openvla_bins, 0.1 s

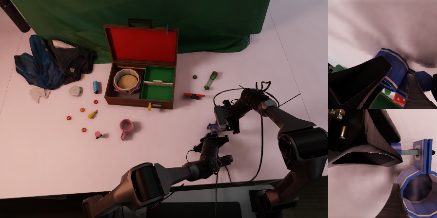R 250 62 925, -25 45 86, -18 -89 42, 54. L 205 110 910, 29 -39 87, -81 38 44, 22. Camera 903, -2 -42 -91

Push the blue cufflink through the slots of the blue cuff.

128 128 128 128 128 128 122 128 126 129 128 128 128 29
